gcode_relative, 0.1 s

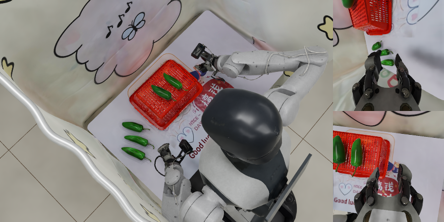R 400 -332 191, 66 5 -75, 8 -100 0, 52. L 265 105 132, 57 -40 -72, -76 7 -65, 34. Camera 133 265 1608, 16 -20 -97, -78 -62 0

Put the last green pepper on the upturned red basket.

M2
